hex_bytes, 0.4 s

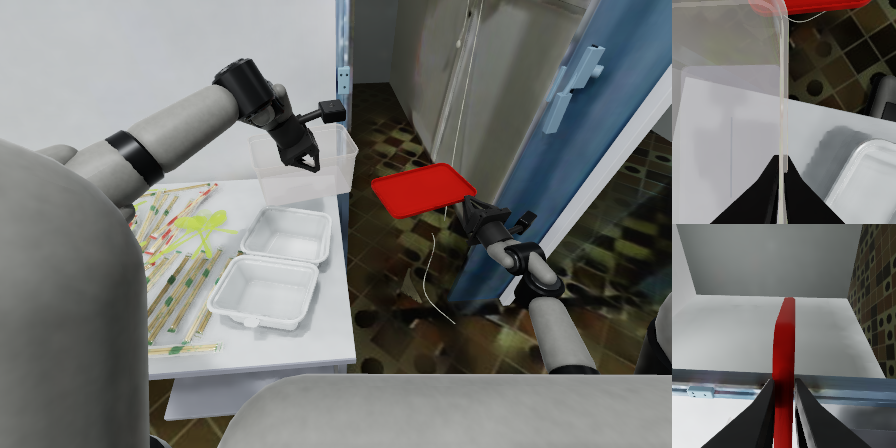R 309 476 535, -23 -6 97, -1 100 6, 12. L -47 367 521, 41 89 20, 28 8 -96, 2. Base. Camera 510, -1 72 70, 100 1 0

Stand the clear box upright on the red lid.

7F380A8017F37F9810FFF89081781A84E7F5750FFF800800800
